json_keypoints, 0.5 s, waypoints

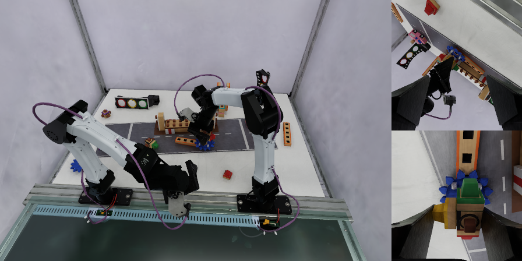R 282 -66 69, 3 34 -94, 99 -16 -2, 63. L 34 -11 132, 46 -51 -73, -9 79 -60, 87. Camera -459 -83 819, 72 5 -69, 6 -100 -1
{"right": {"points": [278.0, -106.7, 181.6, 241.0, -59.1, 69.8, 323.3, -72.2, 68.0]}, "left": {"points": [-21.1, 49.6, 220.0, 29.0, 31.2, 99.9, 38.5, -53.8, 164.8]}}

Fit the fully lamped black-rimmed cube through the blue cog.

{"right": {"points": [278.2, -105.7, 179.6, 262.3, -61.3, 67.2, 303.8, -68.0, 66.5]}, "left": {"points": [-22.9, 51.3, 220.2, 34.4, 34.7, 103.1, 42.6, -50.1, 168.1]}}
